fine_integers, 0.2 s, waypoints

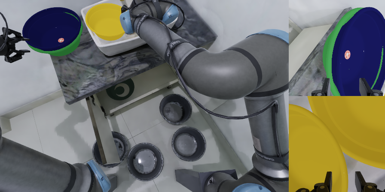R 822 27 119, 17 41 -90, -47 -76 -44, 38. L 690 498 176, 62 -26 -74, 67 -31 68, 47. Camera 155 4 752, 38 -4 -93, -9 -100 0
82240,2724,11870,-25873,7150,-844,3813,69010,49756,17624,20777,13387,5443,4746

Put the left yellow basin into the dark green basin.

82453,3150,11268,-25867,7155,-828,3824,69004,49745,17630,20768,13398,5442,4775
